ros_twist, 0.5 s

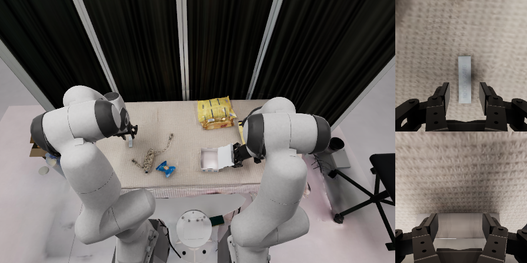R 394 -161 41, -3 67 -74, -100 -4 1, 52. L 488 399 62, -1 0 -100, -24 97 0, 36. Camera -170 -10 1108, 57 2 -82, 6 -100 2

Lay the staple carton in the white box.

right_twist: {linear: {x: 0.000, y: 0.000, z: 0.000}, angular: {x: 0.00, y: 0.00, z: 0.00}}
right_gripper: {position: 0.052}
left_twist: {linear: {x: 0.001, y: -0.001, z: -0.045}, angular: {x: 0.00, y: 0.00, z: 0.00}}
left_gripper: {position: 0.036}
